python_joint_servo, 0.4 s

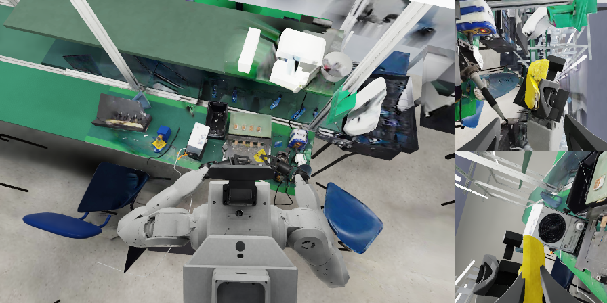R joints 36 -30 -4 128 -85 -40 20, 347 -142 270, 53 85 -3, 31 -22 -92, 11. L joints -8 43 -38 -129 114 22 -7, 326 -54 272, 30 -95 -10, -3 -11 99, 57. Camera 8 28 1436, 30 1 -95, 1 -100 -1
right.servo_j([0.622, -0.519, -0.066, 2.232, -1.488, -0.698, 0.341])
right.gripper.move(0.011)
left.servo_j([-0.131, 0.745, -0.661, -2.245, 1.984, 0.376, -0.126])
left.gripper.move(0.057)

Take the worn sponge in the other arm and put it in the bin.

right.gripper.move(0.008)
left.servo_j([-0.145, 0.613, -0.698, -2.220, 1.829, 0.212, -0.126])
left.gripper.move(0.058)
